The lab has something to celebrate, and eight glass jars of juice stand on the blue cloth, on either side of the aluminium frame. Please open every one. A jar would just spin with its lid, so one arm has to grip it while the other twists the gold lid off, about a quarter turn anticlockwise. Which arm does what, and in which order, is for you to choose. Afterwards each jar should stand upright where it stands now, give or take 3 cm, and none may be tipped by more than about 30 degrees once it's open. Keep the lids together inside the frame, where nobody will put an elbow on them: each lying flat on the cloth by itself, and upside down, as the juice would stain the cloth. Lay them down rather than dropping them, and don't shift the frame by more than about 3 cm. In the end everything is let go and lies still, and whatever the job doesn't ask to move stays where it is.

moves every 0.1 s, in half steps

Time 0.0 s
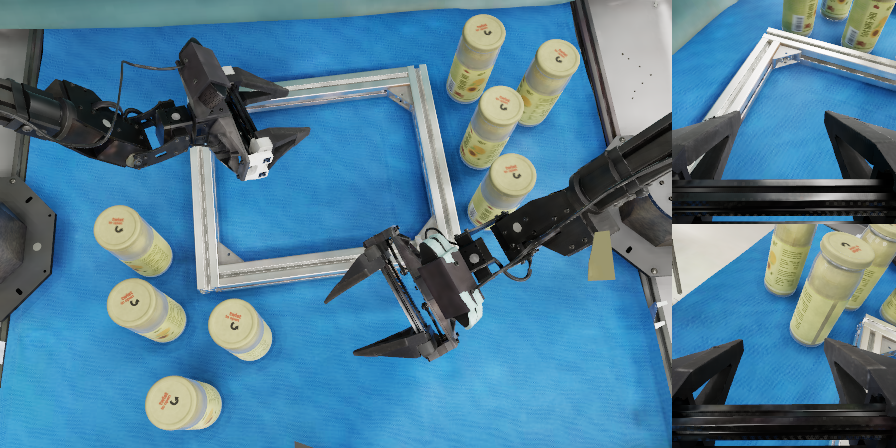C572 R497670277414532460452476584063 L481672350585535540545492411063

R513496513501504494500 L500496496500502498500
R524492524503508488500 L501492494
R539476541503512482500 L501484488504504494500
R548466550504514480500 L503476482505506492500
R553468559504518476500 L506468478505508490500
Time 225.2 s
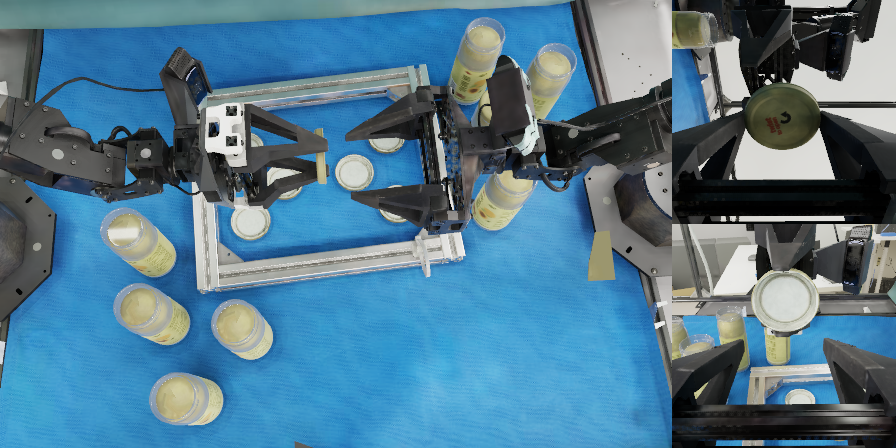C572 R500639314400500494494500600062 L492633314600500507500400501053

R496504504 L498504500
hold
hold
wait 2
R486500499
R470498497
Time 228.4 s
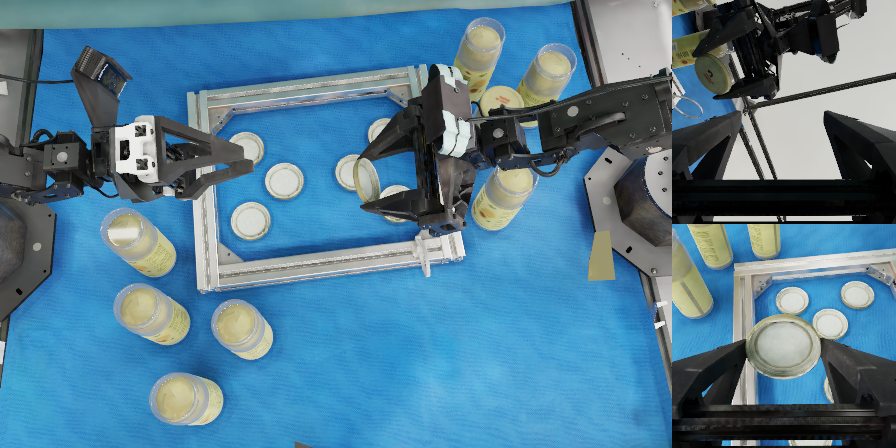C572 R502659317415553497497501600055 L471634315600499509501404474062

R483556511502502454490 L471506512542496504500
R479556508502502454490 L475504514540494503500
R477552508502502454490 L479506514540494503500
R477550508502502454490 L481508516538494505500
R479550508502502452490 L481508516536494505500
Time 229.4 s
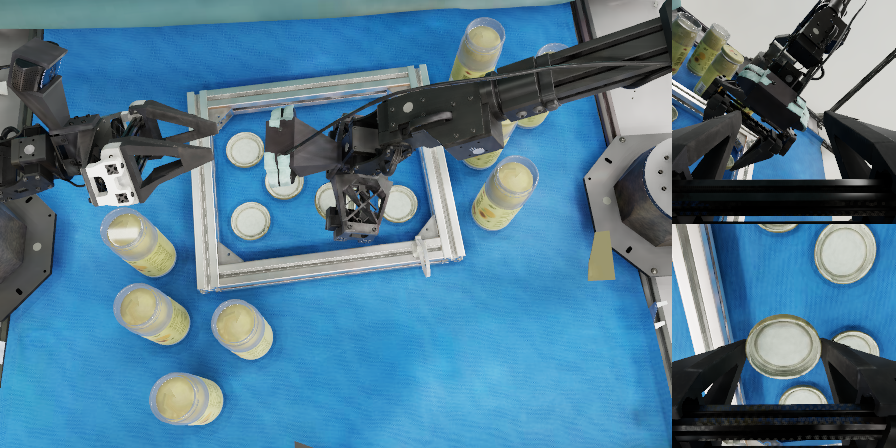C572 R493682320472596499499501600055 L462634320599497516511438423062

R492530505502500458490 L488508519534492507500
R493528507501500462490 L491510517533494509500
R495524508501500468490 L493514515533494509500
R496520506500500472490 L495512516535494511500
R498518506501500484490 L497516514537494511500
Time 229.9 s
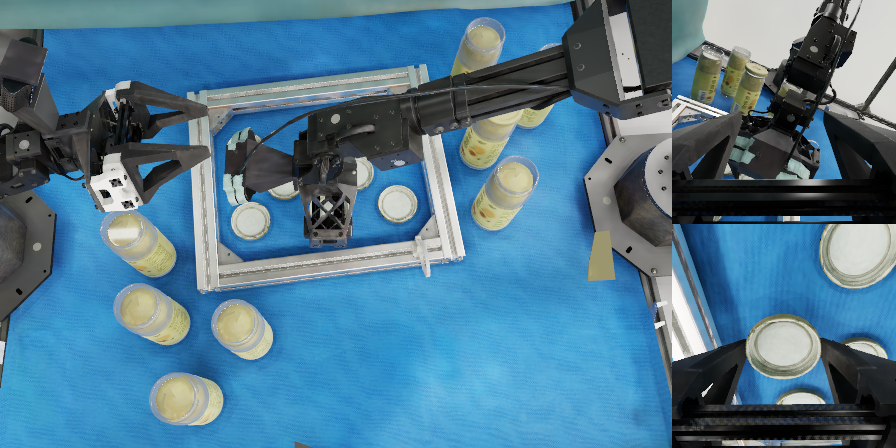C572 R492691320499600500500500600055 L461635323598497520518464408062

R498514504 L499514512537496511500
R498504502 L499512508523498508500
R496502502 L499514508521498508500
R496502504 L501514508523498510500
R496502502 L501514508525498510500
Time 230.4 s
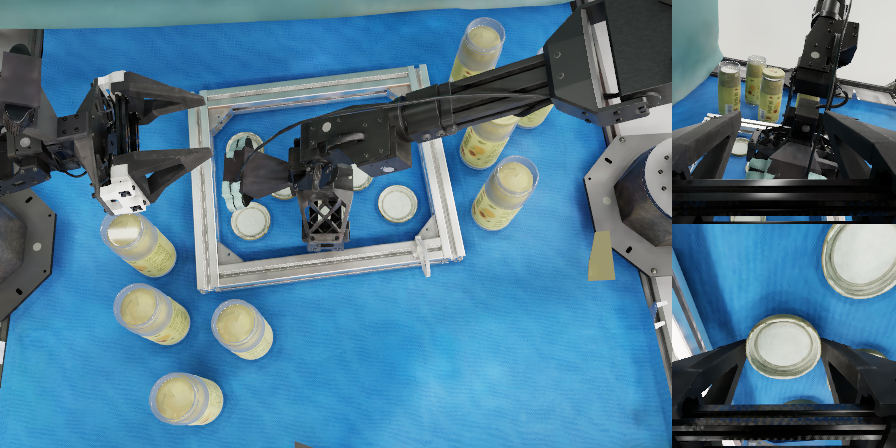C572 R492694320501600500499500600055 L460635325598498521521487403062

R494504501 L501514508521498508500
R496504502 L503514506519498508500
R496498502 L503510506512498505500
R498494502 L502510504
R500494502 L502508504
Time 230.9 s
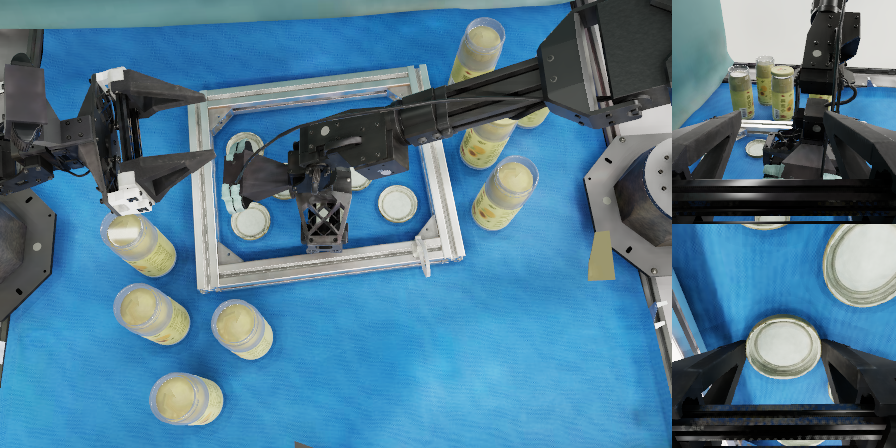C572 R491696320501600500499500600055 L460637325598498522522500402062

R498494500 L502506504
R500492502 L500508502
R500492500 L502506504
R500492500 L502508502
R500494500 L500504502
R500494502
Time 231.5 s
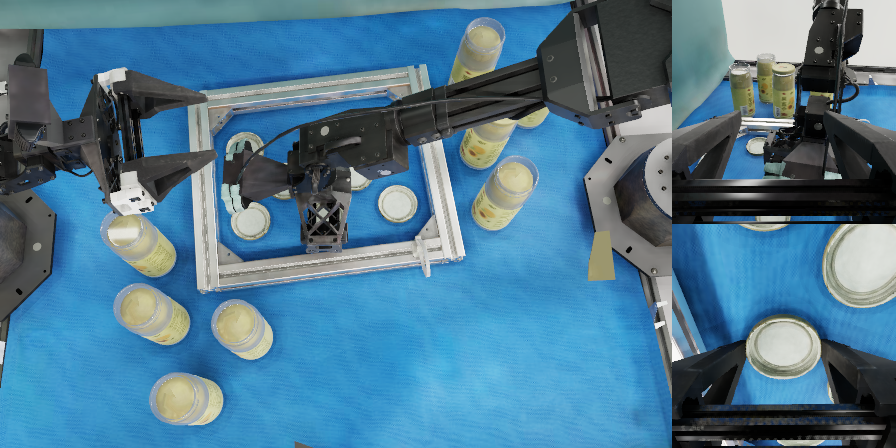C572 R491696320501600500499500600055 L461637326598499522522500402062

R500494502
R500492502
R500492500
R500494500
R500494500
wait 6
R500500500500500500514 L480512518500494500500
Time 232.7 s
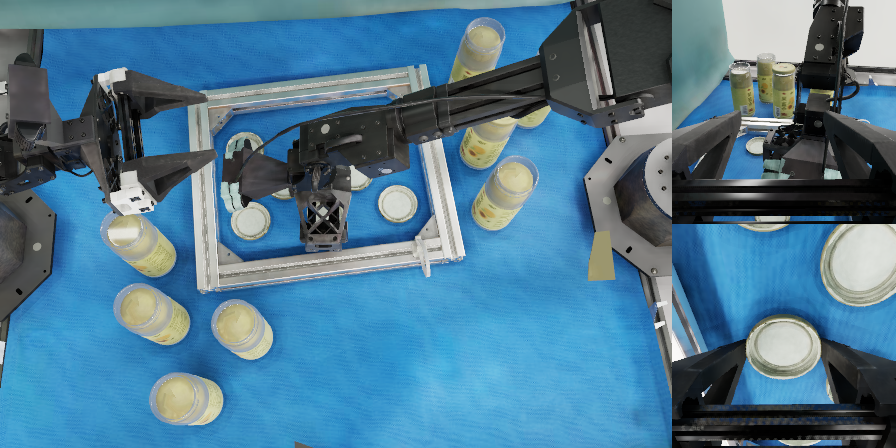C572 R491695321500600500499500600055 L460638326597499522522499403062

R500500500500500500509 L461526539498486502500
R502500498500498500507 L465522537500486502500
L465524537500486502500
L464534541498484504500
L460538551498480506500
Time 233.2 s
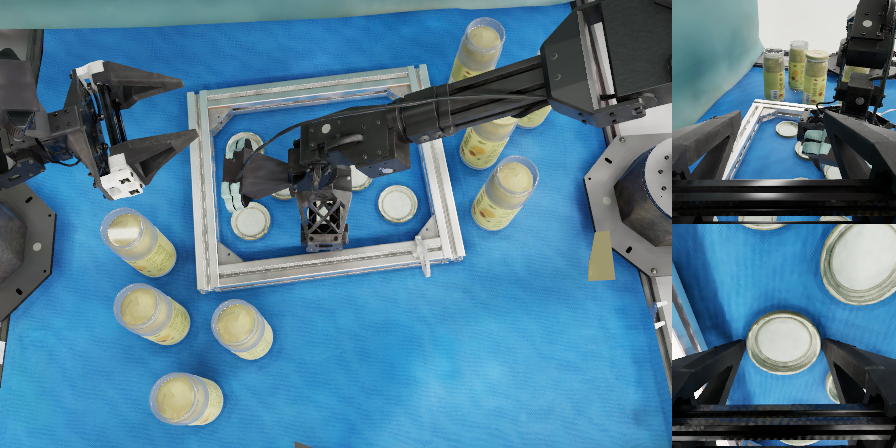C572 R491695321500600500499500600062 L452644335594502534534498406062

R498486500 L470552552493480509500
R496470500500500502500 L480558552491482513500
R494462501 L488558545491486515500
R492454499 L507560537487488517500
R490448501 L528564528484492519500
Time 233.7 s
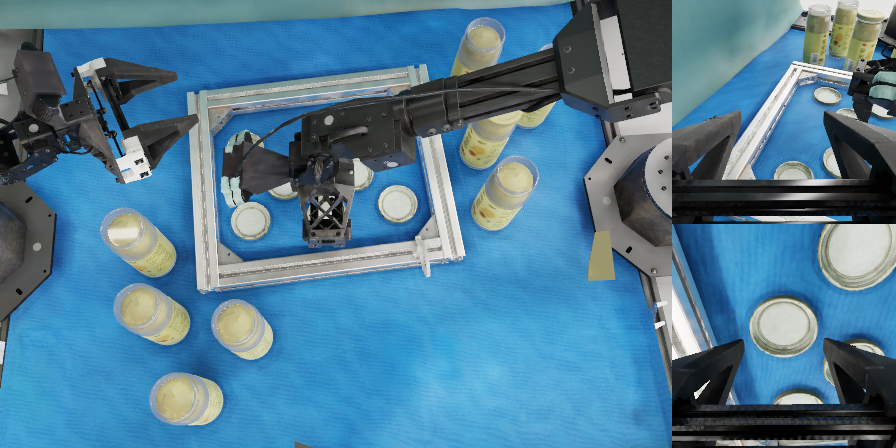C572 R492691321501600500499500600062 L448656345588513545546496411062

R488442499 L542564526480496520500
R488458499 L533538515489500513500
R509456509500506500500 L548526506493504507500
R527446516500510496500 L566522504496506504500
R542436524501514492500 L582526499494508503500
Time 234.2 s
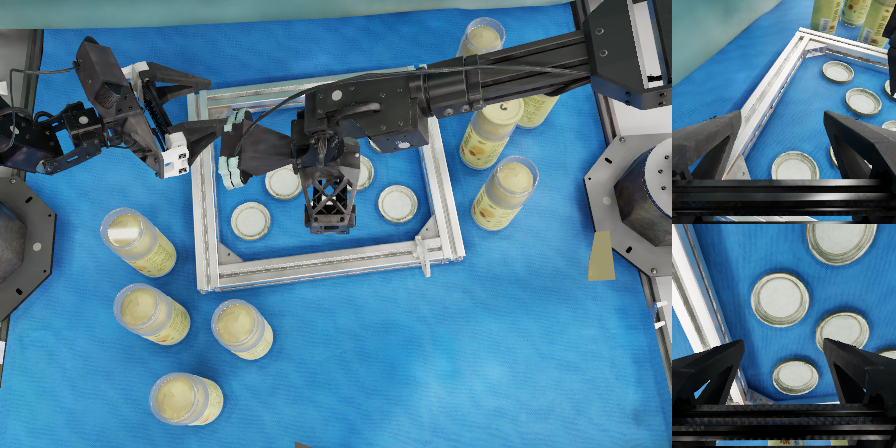C572 R495679322502600500502500600062 L458667350585528545548492413062

R538458521501512492500 L564516497496506504500
R545464520501514490500 L567510494498506500500
R552464520503518488500 L577506494500508496500
R562458525503522486500 L589506493501510494500
R546470522501516490500 L569498494502508494500
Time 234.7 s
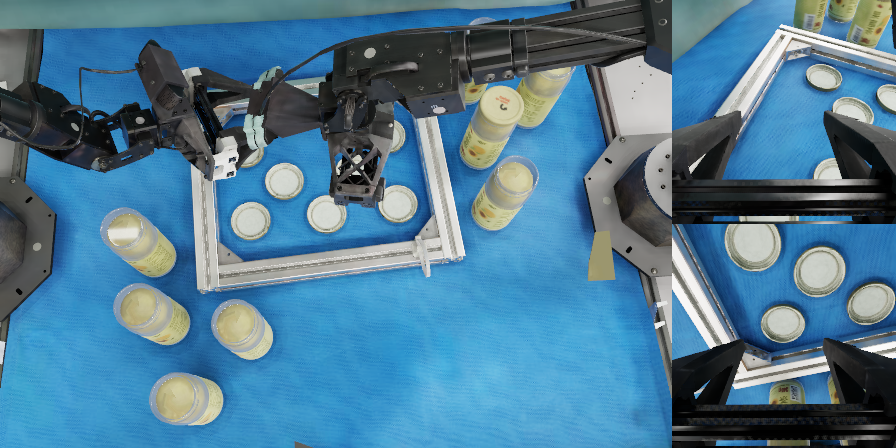C572 R505669327508600500513498599062 L472672350586530540545490411062

R550474522501516492500 L571496492503508492500
R558472525501520492500 L579496491505510490500
R568466528503524490500 L593494490505512488500
R548478522503518492500 L571488490505510490500
R548482520502516494500 L571488488505510488500
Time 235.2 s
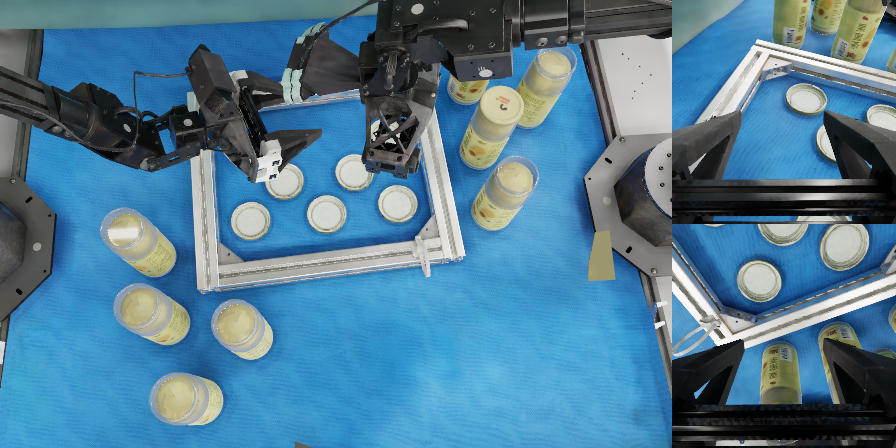C572 R517662332512599500527497596062 L487674350589526537541489409062

R558482521502518496500 L584484485507512487500
R566478528502522496500 L594486486507512485500
R550486524500518496500 L571482486507510487500
R545490520500516498500 L572482484507512487500
R547492518502518500500 L582482483509514487500
